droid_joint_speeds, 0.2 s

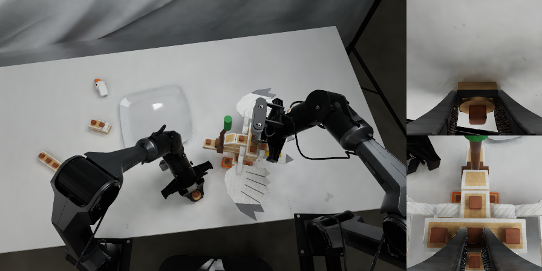R joints 11 79 -53 30 59 -75, 248 -150 175, 14 48 -87, 96 -29 0, 13. L joints -33 115 -59 -34 58 -43, 151 37 17, -45 -23 -86, 45 -89 0, 30. Camera -20 -13 840, 40 1 -92, -11 -99 -6

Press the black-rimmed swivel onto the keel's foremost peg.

[0.01, 0.00, 0.00, 0.00, -0.01, 0.01, 1.00, 0.03, -0.21, -0.11, 0.10, 0.25, -0.21, 1.00]
